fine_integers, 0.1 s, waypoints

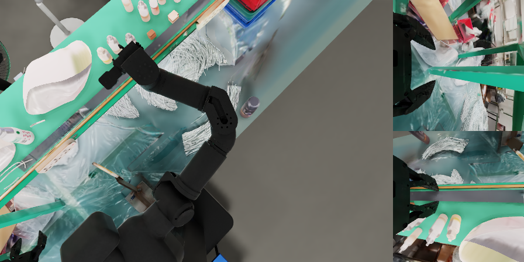R 500 -467 555, 36 -9 -93, 93 1 36, 36. L 388 436 234, 75 -33 -57, -40 -92 0, 95. Camera 21 -350 1468, 12 -11 -99, -71 -71 0
49997,-46691,55540,19852,19746,2809,3586,38843,43605,23405,25696,-5352,13459,9460

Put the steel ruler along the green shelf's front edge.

49894,-46665,55373,19908,19735,2815,4960,38843,43605,23405,25696,-5352,13459,9460
